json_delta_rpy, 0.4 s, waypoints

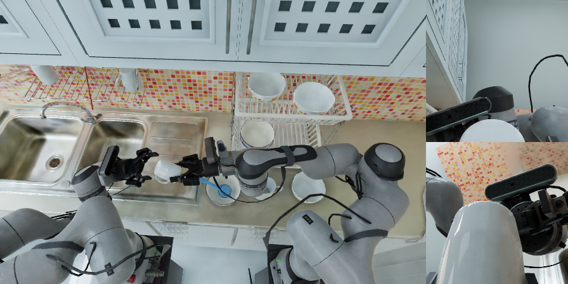R 254 169 275, -19 98 -9, 92 15 -36, 64. L 264 234 305, -8 -87 49, -100 8 -2, 88. Camera -114 -17 1105, 52 5 -85, 7 -100 -2

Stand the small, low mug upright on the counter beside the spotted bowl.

{"right": {"position": {"x": 3.9, "y": -74.5, "z": 4.9}, "rotation": {"roll": -15.3, "pitch": -2.7, "yaw": 1.2}, "grip": 0.27}, "left": {"position": {"x": 13.5, "y": 54.2, "z": -8.1}, "rotation": {"roll": 0.4, "pitch": 8.7, "yaw": -1.6}}}
